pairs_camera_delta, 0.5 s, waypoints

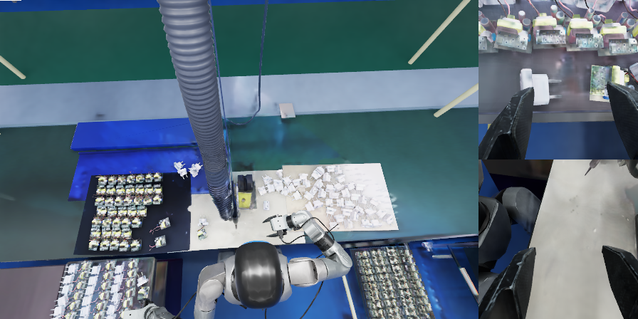R 117 297 920, -78 41 47, -23 -89 39, 51. L -415 631 906, -67 31 67, -4 -93 38, 55. Camera 1064, 0 -40 -92

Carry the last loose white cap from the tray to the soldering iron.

R: position x=+0 y=+0 z=+0 rotation rx=+0.0 ry=+0.0 rz=+0.1 grip=-1 | L: position x=+6 y=+34 z=-12 rotation rx=-0.6 ry=-4.8 rz=-4.6 grip=-1
